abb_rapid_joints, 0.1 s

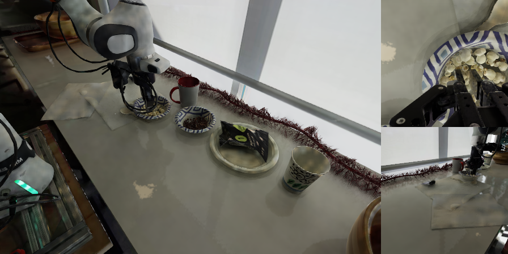R joints 1 1 -2 -152 0 154 19, 425 -8 43, 0 0 -100, 34 94 0, 15. Camera 140 -544 480, 51 54 -67, 74 -67 2
MoveAbsJ [0.8,1.5,-2.1,-152.3,0.3,154.5,18.8], vmax, fine, tool0;
g_MoveTo 14.9;

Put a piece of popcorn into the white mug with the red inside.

MoveAbsJ [1.0,3.2,-2.0,-151.4,-0.3,154.9,20.7], vmax, fine, tool0;
g_MoveTo 15.1;
